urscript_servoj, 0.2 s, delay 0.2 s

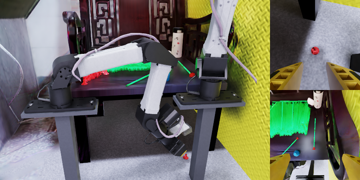R joints -14 76 98 -83 -6 -10, 274 -278 657, 50 -1 -87, -3 -100 -1, 94. L joints -75 172 68 56 -1 -2, 115 -192 65, 18 -63 -75, -96 -29 1, 41. Camera -581 75 638, 92 -10 -39, -11 -99 0
servoj([-0.2402, 1.3263, 1.7085, -1.4448, -0.1031, -0.1783]) # right
rq_move(0) # right
servoj([-1.3139, 2.9998, 1.1787, 0.9688, -0.0092, -0.0394]) # left
rq_move(145) # left

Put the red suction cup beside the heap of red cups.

servoj([-1.3124, 3.0745, 1.3252, 0.8937, -0.0083, -0.0379]) # left
